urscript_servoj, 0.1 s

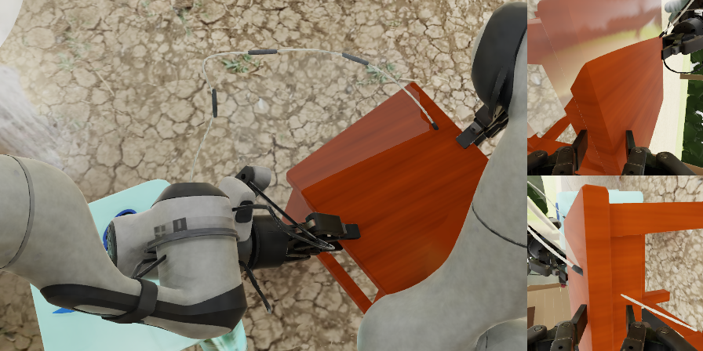R joints -34 36 -17 -105 26 75 -81, 315 -433 315, -29 86 -42, 10 -41 -91, 44. L joints 41 38 -82 -152 -106 159 82, 237 -195 318, -13 -88 -45, -5 -45 89, 44. Camera -53 36 1432, 35 -13 -93, -35 -94 0
servoj([-0.5865, 0.6355, -0.2958, -1.8405, 0.4574, 1.3067, -1.4056]) # right
rq_move(127) # right
servoj([0.7221, 0.6658, -1.4297, -2.6510, -1.8547, 2.7794, 1.4232]) # left
rq_move(127) # left

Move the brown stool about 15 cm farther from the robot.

servoj([-0.5748, 0.5851, -0.2978, -1.9022, 0.4595, 1.3382, -1.4200]) # right
rq_move(128) # right
servoj([0.7014, 0.6631, -1.4195, -2.6313, -1.8808, 2.7759, 1.4421]) # left
rq_move(128) # left
